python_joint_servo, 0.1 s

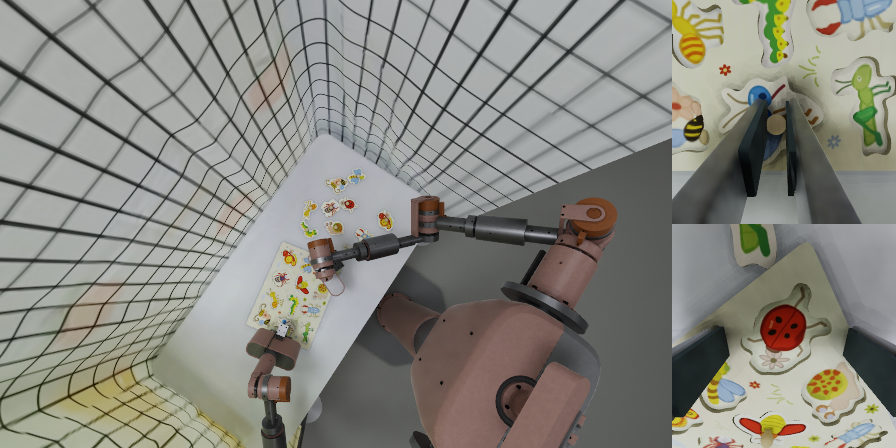R joints 147 -108 -132 -56 27 109 159, 416 15 19, 0 0 -100, -93 36 0, 78. L joints -110 -67 133 -116 -41 93 23, 428 241 32, 9 -34 -94, -97 -23 -1, 11. Camera 398 -6 1213, 7 -11 -99, -83 -57 0
right.servo_j([2.558, -1.891, -2.306, -0.980, 0.473, 1.895, 2.778])
right.gripper.move(0.078)
left.servo_j([-1.912, -1.163, 2.324, -2.031, -0.708, 1.621, 0.399])
left.gripper.move(0.011)

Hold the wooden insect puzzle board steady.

right.servo_j([2.548, -1.889, -2.304, -0.987, 0.464, 1.890, 2.798])
left.servo_j([-1.907, -1.161, 2.324, -2.025, -0.708, 1.613, 0.406])
left.gripper.move(0.000)
